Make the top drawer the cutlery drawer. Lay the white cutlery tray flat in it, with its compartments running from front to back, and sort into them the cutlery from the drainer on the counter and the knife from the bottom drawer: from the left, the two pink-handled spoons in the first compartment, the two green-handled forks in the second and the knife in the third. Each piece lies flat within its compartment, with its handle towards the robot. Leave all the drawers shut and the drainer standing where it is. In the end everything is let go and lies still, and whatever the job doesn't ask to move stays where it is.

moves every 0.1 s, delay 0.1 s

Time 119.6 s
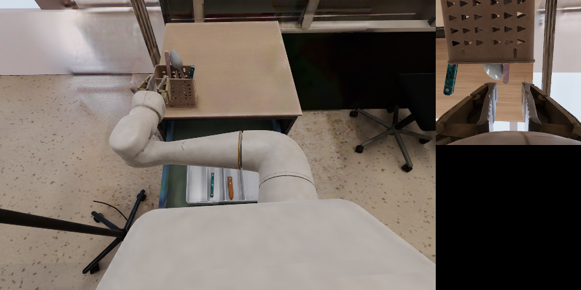C563 R452624374505510599600503494030e532597273

R496497502e493497499
R498497499
R499498499
hold
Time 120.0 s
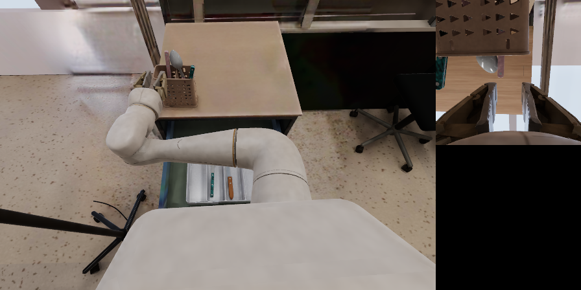C563 R451622375505507600600503494030e529597274

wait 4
R502500508500504500495
R504500516501508500495
R503501524500512500500
R504503529500514500500
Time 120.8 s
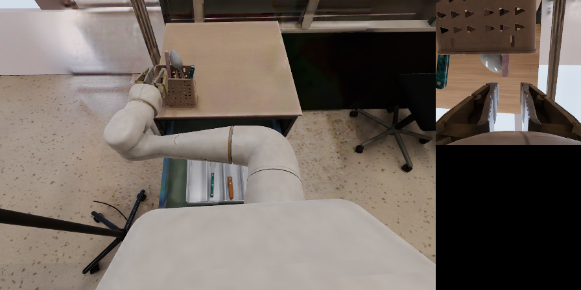C563 R453621380516506598599503483026e524599278

R502503529500513501500
R502504527500512501500
R500502517500507500500e478504508
R500503512500505500500e482500503
